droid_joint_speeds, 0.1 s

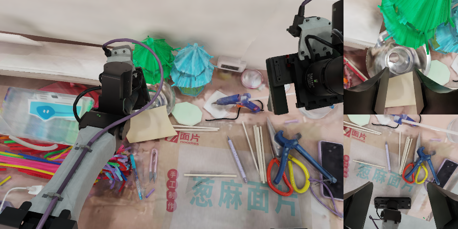R joints -10 87 110 -86 -6 -10, 283 -271 304, 46 2 -89, 1 -100 -2, 87. L joints -23 104 73 -5 -3 -17, 463 33 133, 77 -27 -58, -17 -96 21, 37. Camera 86 17 798, 40 -8 -91, -20 -98 0

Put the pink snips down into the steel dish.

[0.00, 0.00, 0.00, 0.00, 0.00, 0.00, 0.00, -0.14, 0.16, 0.49, -1.12, 0.06, 0.06, 0.58]
